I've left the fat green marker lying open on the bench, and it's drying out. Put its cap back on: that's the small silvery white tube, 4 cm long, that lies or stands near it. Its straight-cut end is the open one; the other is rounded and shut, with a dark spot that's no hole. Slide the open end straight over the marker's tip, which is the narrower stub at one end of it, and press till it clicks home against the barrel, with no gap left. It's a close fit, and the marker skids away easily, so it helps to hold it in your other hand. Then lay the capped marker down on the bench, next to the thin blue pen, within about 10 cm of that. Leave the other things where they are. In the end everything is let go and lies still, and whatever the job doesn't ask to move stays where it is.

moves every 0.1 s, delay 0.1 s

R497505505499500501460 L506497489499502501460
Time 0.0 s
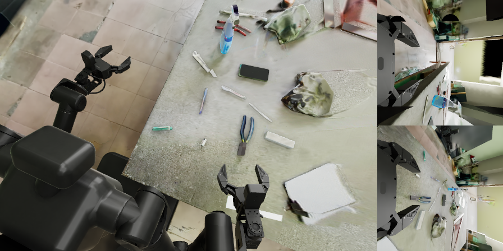C575 R548702274500558581600501499108e495715190 L424736411552527581585497447108e355733281

R494511509499501502460 L512495478499503502460
R490518516499500506461 L521492463498506505460e479497495
R487522520500499509477e501500501 L526492452497509507476e473496499
R487523523500498512492e506500503 L529490448497511508492
R488523522500498514500 L530492448496511508500
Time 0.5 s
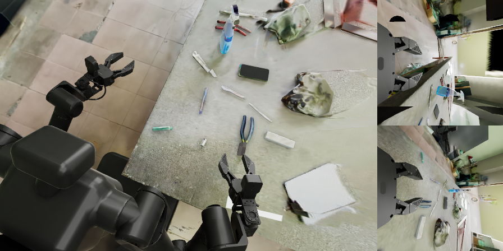C575 R543711282493559581599514499064e496716192 L434733393558536573578502438064e349732281

R489522524500497515500 L530492449496512508500
R489521525500496516500 L530492449496513508500e495497519
R489520525499495515500 L529492449496514509500e500496526
R489520525498496515500 L528493450496515510500
R488520524496497513500 L529494451495515510500
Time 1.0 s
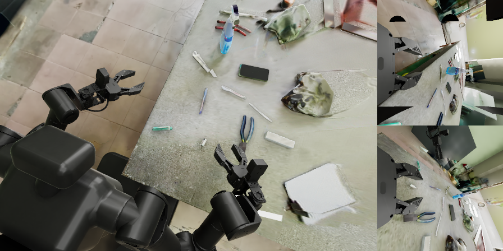C575 R537723294472555579591540504064e502716198 L449732366565553554560507421064e348730289

R488520524494497511500 L530495451495515511500
R486519522490499506500 L531497450495516511500
R488519518485503503500e545462487 L526502455495516513500
R485521515479507497500e548461497 L526507450494519516500e515460575
R480522515473510494500e556446495 L527509444493522518500e527457572
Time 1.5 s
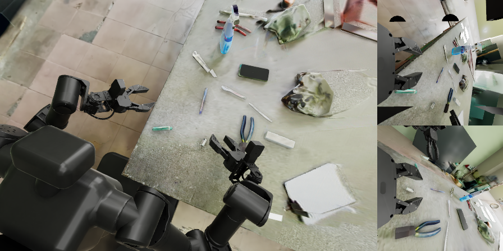C575 R533732304467561572588548499064e514709200 L463732344567566533539507408064e356723309

R477522512469514489500e561431492 L523512450493520518500e530459561
R477522508465518486500e566419496 L519514460494518516500e530462549
R477526499461523484500e567413506 L514516475496513513500e523471532
R477533489456528483500e568407522 L511515483498509509500
R479540478455529483500e565404536 L508514486498507506500
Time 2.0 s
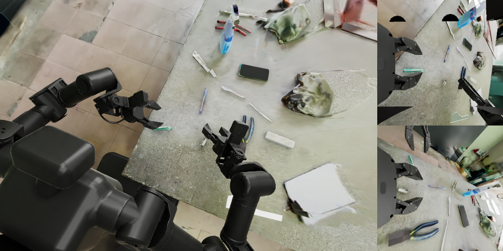C575 R527733316486576564593532483064e529692201 L473738325556582509512503401064e366710328

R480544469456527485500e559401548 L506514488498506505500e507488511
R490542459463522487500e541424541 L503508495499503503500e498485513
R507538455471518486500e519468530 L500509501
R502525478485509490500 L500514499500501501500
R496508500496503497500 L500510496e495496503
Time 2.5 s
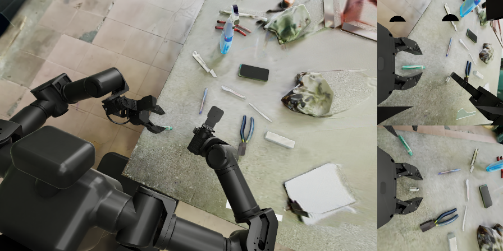C575 R524747306517595526586498449064e543672213 L475744323553585504506501400064e368706331

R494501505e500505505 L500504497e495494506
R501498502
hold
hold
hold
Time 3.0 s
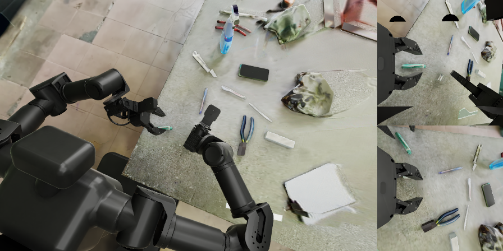C575 R523747307516595526586499449064e543676215 L475745322552585503506501400064e367705332

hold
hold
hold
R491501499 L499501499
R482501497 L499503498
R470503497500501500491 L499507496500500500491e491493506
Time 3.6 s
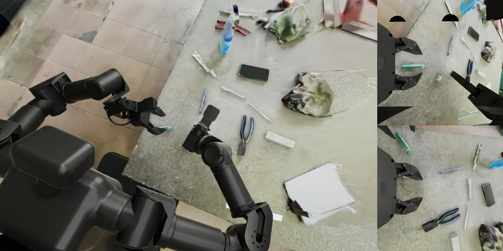C575 R520747307516595525586499448064e542679216 L475745322552585504506501400064e367705332

R465504496501502500491 L498511493500501500491e489491508
R462511497501503501494e493521508 L496515495501501500493
R467518496500504501500e492521509 L497518493
R478520497500502500485 L497519493499501500485
R487521498500500501485 L498517494499501501486e494496503
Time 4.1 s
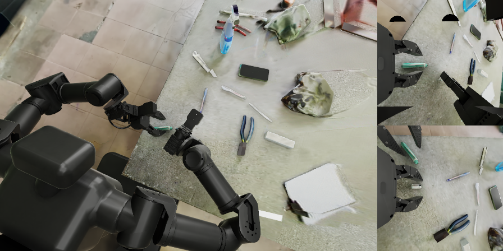C575 R505753305519595526582499443053e539688218 L474753319553585504505501400052e363704333

R495517498499500501489 L498512496499500501489e496493505
R498513498 L499508499
R499507499500500500460e504494503 L499505501500500500460
R499504499500500500460e506490504 L500502500500500500460
R500500500 L500500500
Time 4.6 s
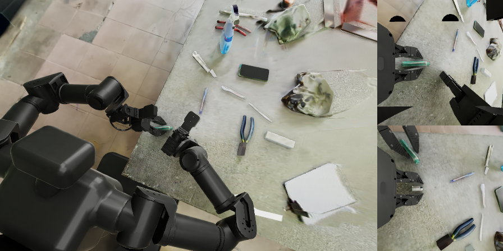C575 R504757305518595526582500442018e537690219 L474756319553585503505501400019e361703334

R500500500500500500515 L500500500500500500513
R500495500500501500515 L500500500500500500513
R500496500500500500512 L500500500500500500511
R500497502501500500505 L500500500500500500505
Re497505498
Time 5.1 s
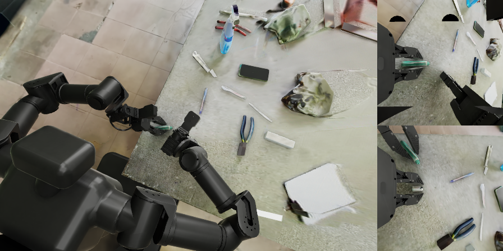C575 R504757305518595525582500442031e539688219 L474756319553585503505501400030e361703334

Re497505498
hold
hold
hold
hold
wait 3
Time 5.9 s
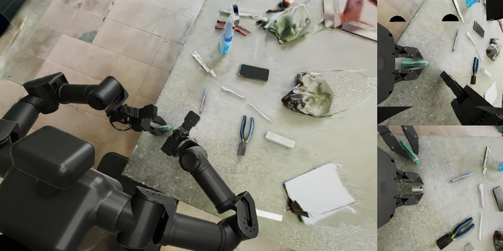C575 R504756305518595526582500442031e538689219 L474756319553585503505501400030e361703334

R500501499
R500502499 L500501500
R500502498
R500502498e504492502
R501501499500500500468e504492502 L500501499500500500469
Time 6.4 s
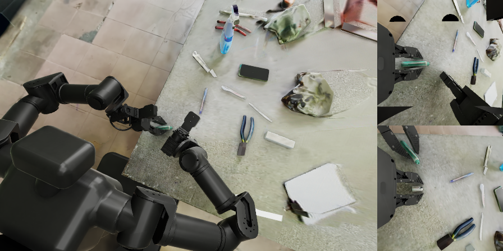C575 R504757305518595526581500442031e538689219 L474756319553585503505501400030e361703334

R501500500500499500468 L500501499500500500469e499496503
R500500500500499500478 L500501499500500500478e499496503
R500500500500500500482 L499501501500500501481
R500500500500500500482 L499501501500500500481
R500500500500500500482 L499501501500500500481
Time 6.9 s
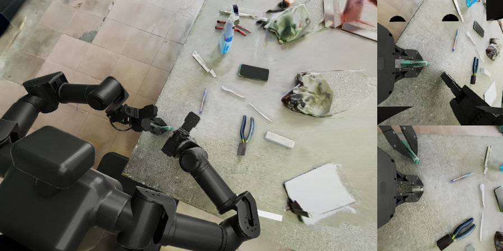C575 R504757305518595526582500443018e539687219 L474756319553585503504501400019e361703334

hold
hold
hold
hold
R500489501 L499489499
R499477503 L499478499499499500490
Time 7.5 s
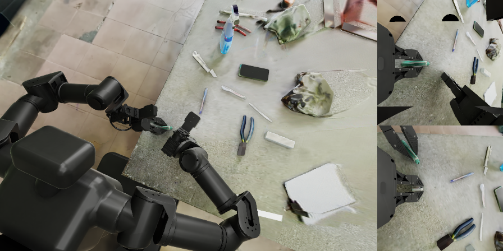C575 R504756304518595525582500442018e539686219 L473756318552585502505500400019e360703334

R498468515507506504490 L503467499495493496490
R496465525514511508490 L504463496490488493490
R495475526515512510490e504489495 L501474495487486493490
R492486525515512510490e500497496 L501485495487485493490
R492495524514513510490 L501493493486485493490
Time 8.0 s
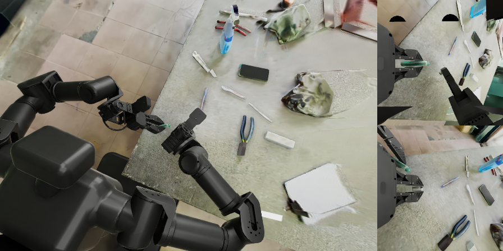C575 R503742316512590543569524431018e540685218 L473743317559581500524482405019e356705332

R487500522514512511490 L502497493486486493490
R487503518512511510490 L504500495488487494490
R485506514510510509490 L505501497489488495490
R485506508507507507490 L508500500492491496490
R484507502504504505490 L510499503495494497490
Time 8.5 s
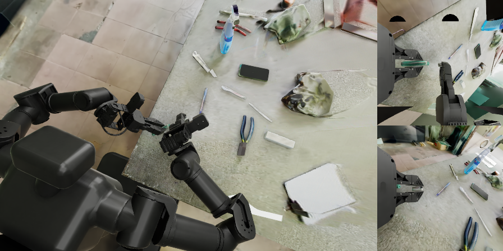C575 R497743326508580559550548428018e536693216 L474744315566575498541461418019e349711325

R491503500502502502490 L508497503498498498490
R494502499 L504497501
L502496501
L503496501
L503496501
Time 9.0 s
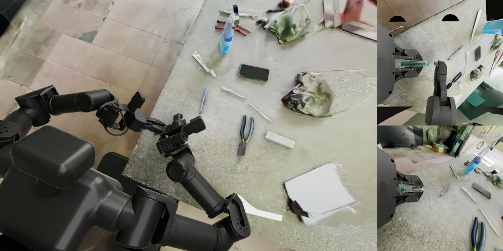C575 R495743326508580560548550428018e533696216 L476744316567574498542459419019e349713323

L502496501
L502497500
L501498500
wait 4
R499500499 L501500501
R498500498 L502500502
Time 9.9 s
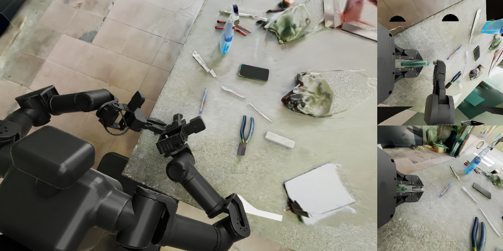C575 R494743326508579560548550428018e533697216 L476743316568574498542459419019e350713324

R495500496 L505500504
R492501495 L507499505
R491502494 L508499505
R491503494 L509500504
R491502494 L509500504
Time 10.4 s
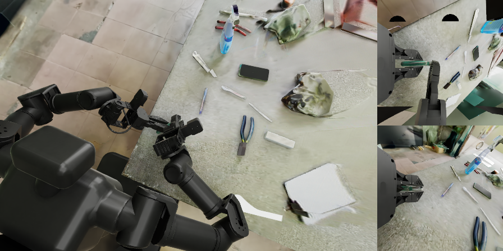C575 R492743324508579561548550428018e532698215 L479743318568574498542459419019e352712325

R489502494 L509499505
R484502493 L510498507
R481502493500498502490 L510498508
R500500500500500500490 L500500500500500500490
R500500500500500500490 L500500500
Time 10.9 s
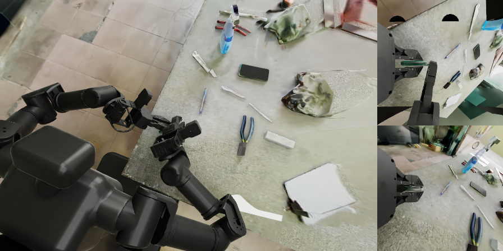C575 R493743323513578561546549426018e531700215 L481744318567574496541459418019e355712326

R500500500 L501499501
hold
R501500500 L498500499
R502500501 L497501498
R502501501 L498500498
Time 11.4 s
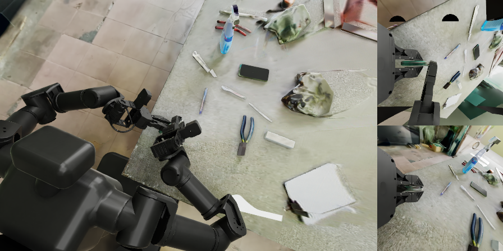C575 R493743323512578561547550427018e531700215 L481744318567574497541459418019e355712325

R503500501
R503500501
R503500501
R503500501
R503500501
R503500500
R503500500
R503500500
R503500500
R502500500 L500501500
R501500499 L501501500
R500500499 L502501500
R499500499 L502501501
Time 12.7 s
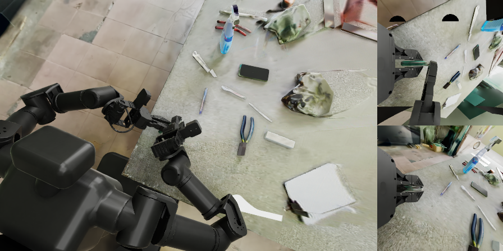C575 R493743323512578561547549427018e531699215 L481743318567574497541459419019e354712325

hold
hold
hold
hold
hold
hold
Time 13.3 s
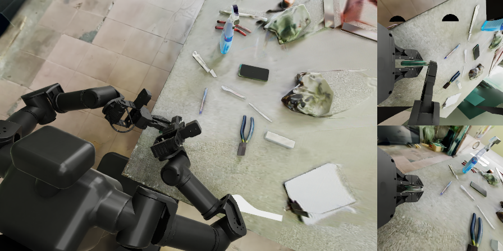C575 R494743323513578561547549427018e531700215 L482744318567574496541459419019e355712325

R499500500500500500532
R499500500500500500532
R499499500500500500528
R500499500500500500511
R508492497
R516485495
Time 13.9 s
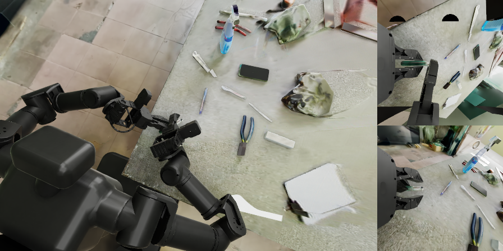C575 R494743322512579560546549427048e533694214 L482744318567574497541459419019e356711326

R532481494 L506496517501500501490
R542482493 L512493533503499503490
R550486491 L520493548507495505490
R550491490 L525496551510494508490
R548495487499499497500 L527502550512493510490
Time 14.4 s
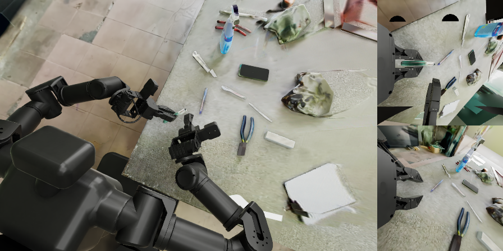C575 R512735320510578562544552427048e543663211 L489742335561579507548470418019e367706331

R549497485498499496500 L528505550513492511490
R540497487498501496500 L525515544513492512490
R528496492 L523520540514492513490
R512499496 L515526526509494509490
R507499499 L510526515504497504490
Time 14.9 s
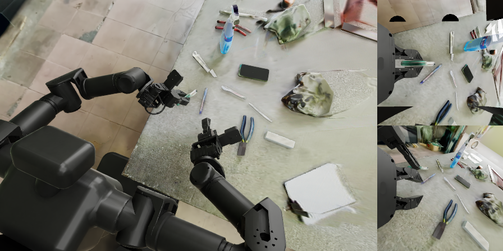C575 R528734315513578561547549427048e542630215 L501749356543584533562499421019e387698333

L502523508
L501514501
L500506500e498497503
L500503498e498497503
L499500502
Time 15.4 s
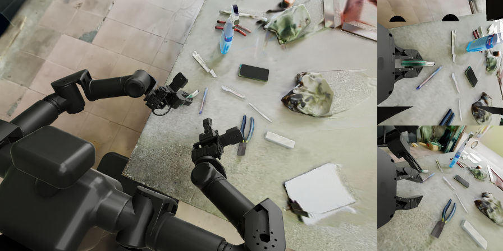C575 R528734315513578561547549427048e542630214 L502756357541585534563501422019e391697332

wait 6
L500501500
L500502500
L499502500500500500523
L499502500500500500523
L500501500500500500520
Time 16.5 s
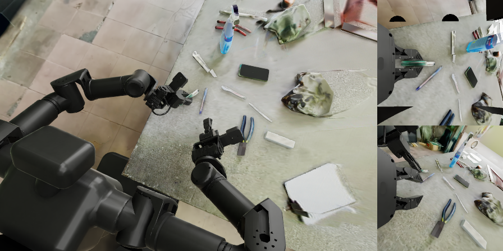C575 R528734315513578561547549427048e542629214 L502756358541585534563501422033e390697333

L500501499500500500508
hold
hold
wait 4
L500490500
L500480500e499488508
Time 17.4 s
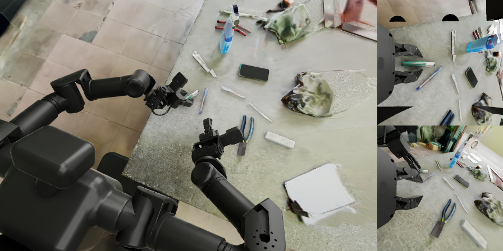C575 R528734315513578561547549427048e542629214 L501756357540585534563501422040e390696333

L499465499e498483511
L497456501
L498458499
L499462500
L499479500
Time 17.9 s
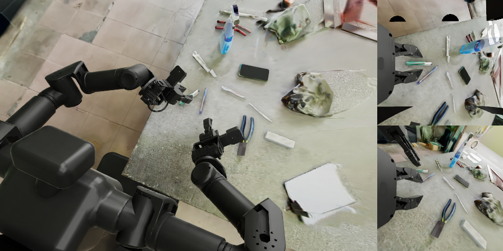C575 R528734315513578561547549427048e542629214 L500738356540585534563501422040e390691336

L500491501
hold
hold
hold
hold
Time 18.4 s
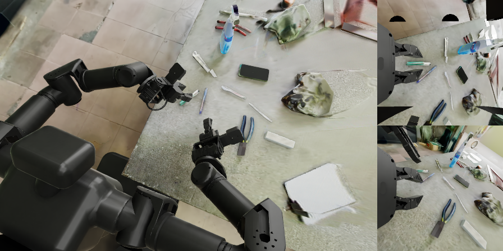C575 R528734315513578561547549427048e542629214 L500736356541585534563501422040e390689337

hold
hold
hold
hold
hold
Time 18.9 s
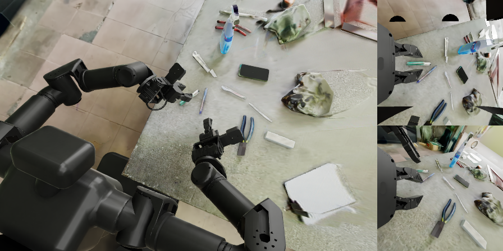C575 R528734315513578561547549427048e542629214 L500736356541585534563501422040e389689337

hold
hold
hold
hold
hold
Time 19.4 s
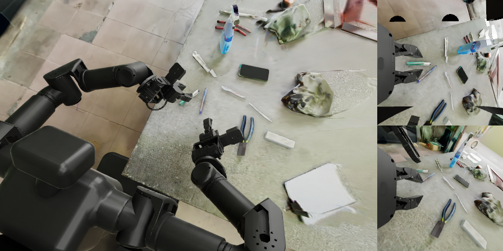C575 R528734315513578561547549427048e542629214 L500735356541585534563501422040e389689337

done
